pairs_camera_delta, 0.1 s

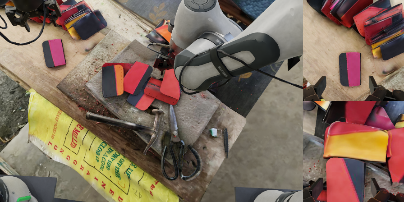R 79 -80 913, -7 38 92, 97 25 -3, 88. L -350 -237 887, -3 36 93, 97 -23 12, 81. Camera 876, 4 -37 -93

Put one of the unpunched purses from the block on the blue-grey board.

R: position x=-3 y=+1 z=+7 rotation rx=+0.4 ry=+0.0 rz=+0.4 | L: position x=+0 y=+0 z=+0 rotation rx=-0.1 ry=+0.0 rz=+0.1 grip=+1
